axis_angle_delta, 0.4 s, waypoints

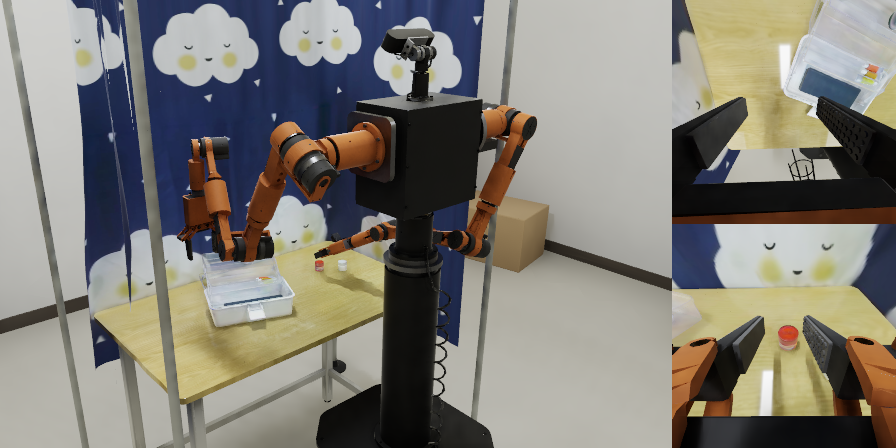R 556 -121 77, 87 1 -50, 1 -100 0, 43. L 464 403 242, 3 -1 -100, 1 -100 1, 73. Camera -1038 1140 935, 72 -60 -34, -64 -77 0

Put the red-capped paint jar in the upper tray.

right position: 2.5 -0.6 -4.1; rotation: -0.16 0.76 -0.63 0.9; gripper: 5.4
left position: 0.0 0.1 0.0; rotation: 0.83 -0.36 0.42 0.1
